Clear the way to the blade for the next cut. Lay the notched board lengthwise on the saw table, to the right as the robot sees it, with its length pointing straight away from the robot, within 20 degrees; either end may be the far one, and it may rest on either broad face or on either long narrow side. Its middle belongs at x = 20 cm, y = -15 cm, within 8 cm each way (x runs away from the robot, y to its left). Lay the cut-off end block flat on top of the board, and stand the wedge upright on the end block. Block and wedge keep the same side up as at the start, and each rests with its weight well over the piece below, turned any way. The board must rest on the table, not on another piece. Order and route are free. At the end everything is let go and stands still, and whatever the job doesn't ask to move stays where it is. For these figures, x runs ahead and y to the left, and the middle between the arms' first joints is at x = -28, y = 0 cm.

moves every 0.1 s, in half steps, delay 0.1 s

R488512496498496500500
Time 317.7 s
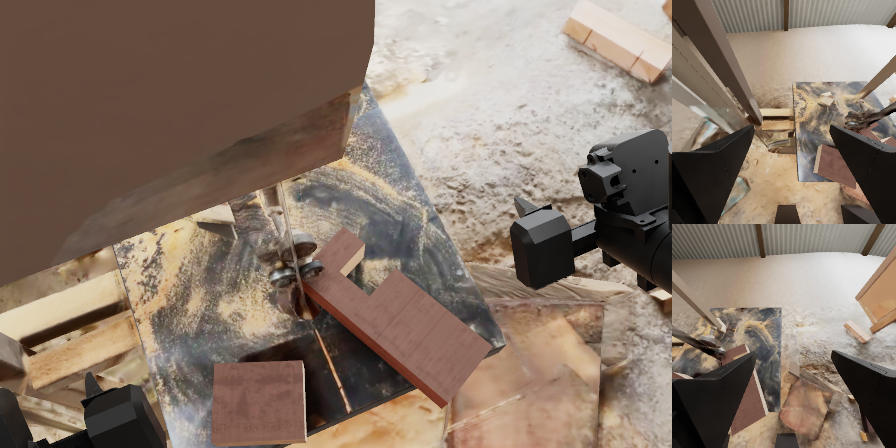C566 R553639319469564571591497542085 L438636266468563571591501540087

R477524495498494498500
R451550487494488497493
R432570482493482495493
R418586481491478495491
R416590478491478495500
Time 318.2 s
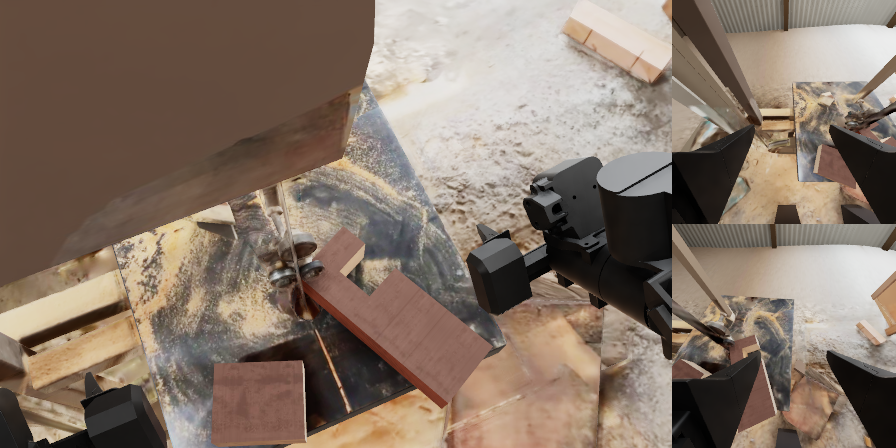C566 R542650316463567564585497552076 L438636266468563571592501540086

R412592478491476495490
R412592478491476493500
R412592478491476493500
R412592478491478495500
R416588476491478495500
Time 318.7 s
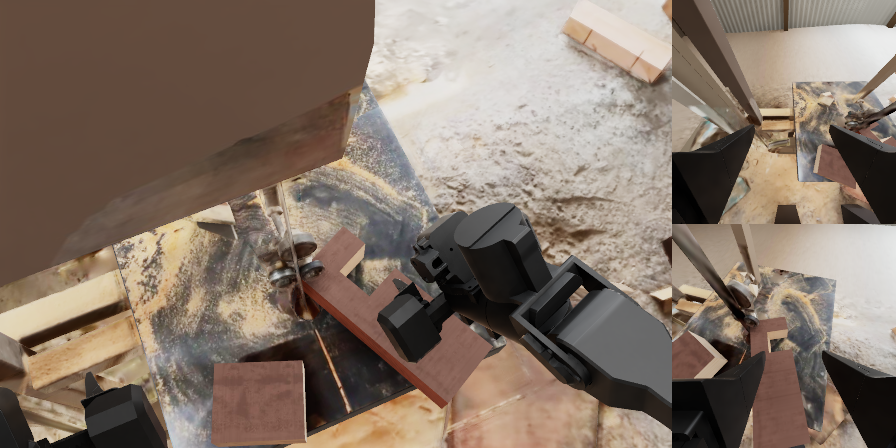C566 R521674310456574550573497568064 L438636266468563571592501540086

R420582477491478495500
R442558484494484497500
R461538489496490497500
R484516498
R494504499
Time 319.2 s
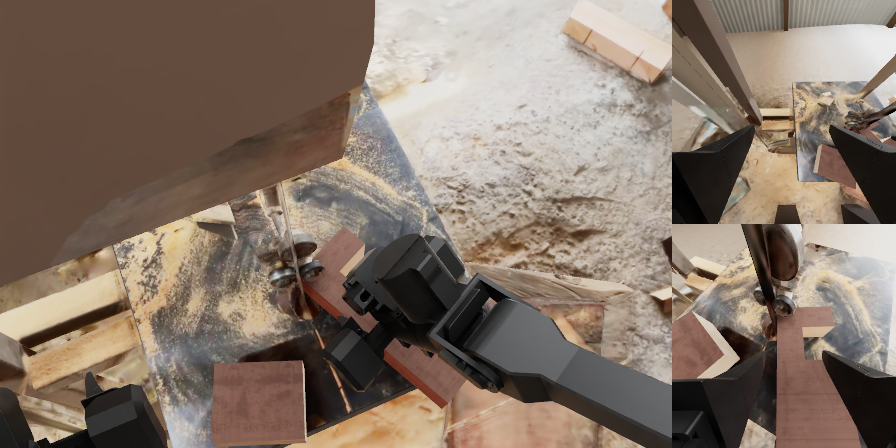C566 R507689305452578540563499577064 L438636266468563571592501540086

hold
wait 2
R491508507
R484522512
R475538523
R468548530
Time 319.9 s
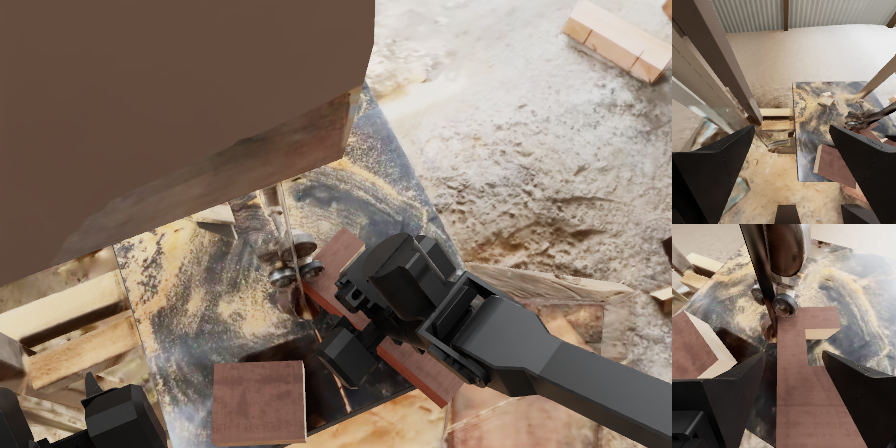C566 R504693307453579540563499577064 L438636266468563571592501540086

R474540525
R482526516
R493510507500500502460
R498502502500500502460
R498502498500500500460
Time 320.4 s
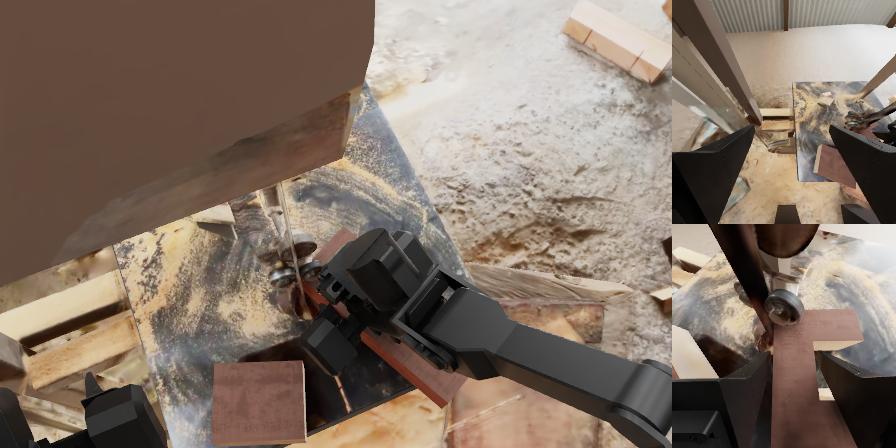C566 R500700311452578540563500577044 L438636266468563571592501540086

R500502498500500500464
R502502500500500500465
R502500500500500500465
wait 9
R509500507500504500490
R514498512500506500490
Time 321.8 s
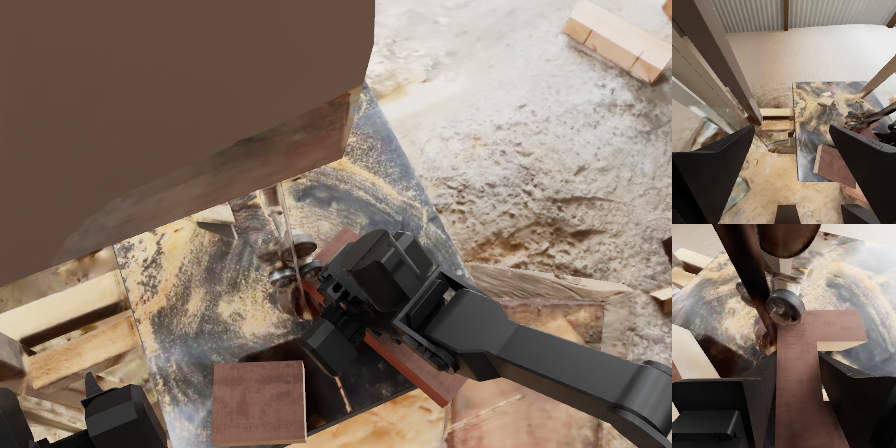C566 R500700311452578540563500578035 L438636266468563571592501540086

R534498529500514500490
R548496545500522500490
R556494562500530500490
R559496571500532500490
R552494578502536502490
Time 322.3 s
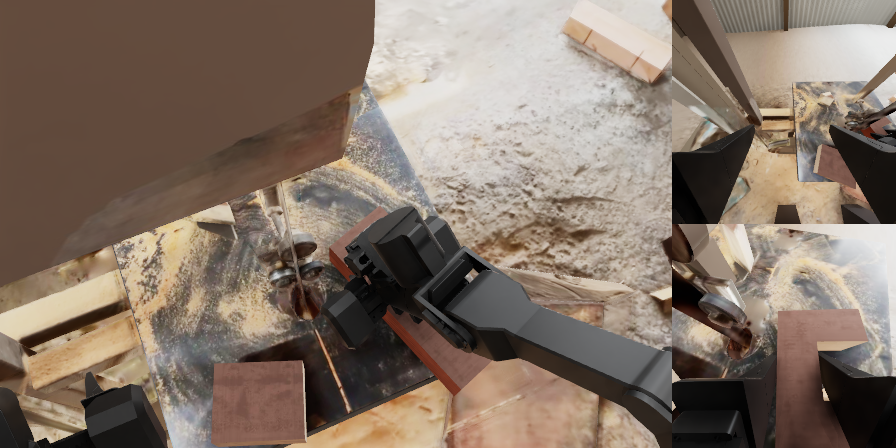C566 R510700320459579546575500566035 L438636266468563571592501540086

R548494579502540502490
R530494575500542500490
R518494571500542500490
R503496553502532502490
R495498534502522502490
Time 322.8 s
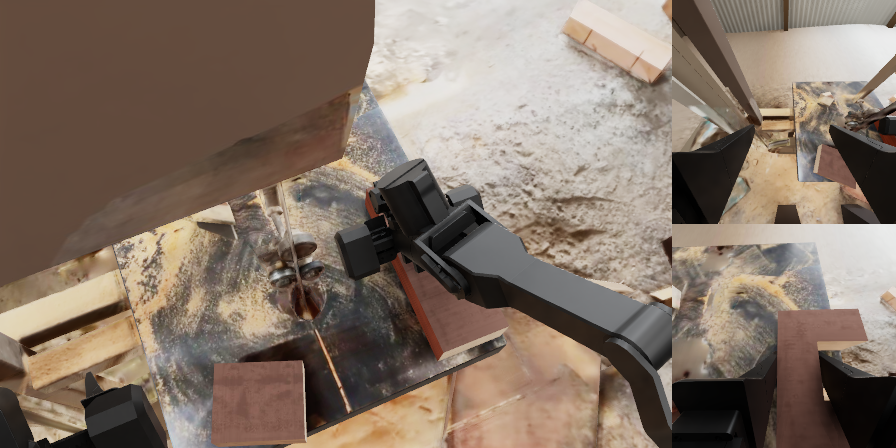C566 R518700338477579557593499538035 L438636266468563571592501540086

R496496518502512502526
R495496505500504502526
R498498500500500500524
R498496502500500500505
R500496502
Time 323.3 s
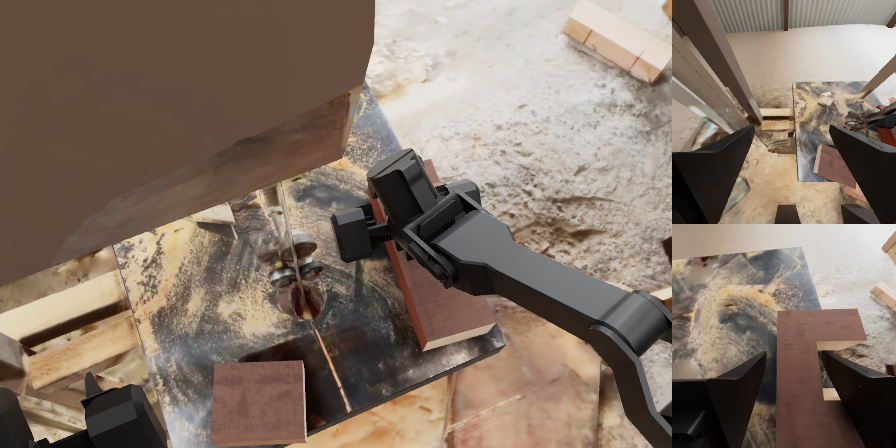C566 R518700341482579559595499531061 L438636266468563571592501540086

R496496501
hold
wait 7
R503488490 L504512501497494492495
R507478481 L508526501496490485494
R506462458500494498500 L518552502492478469482
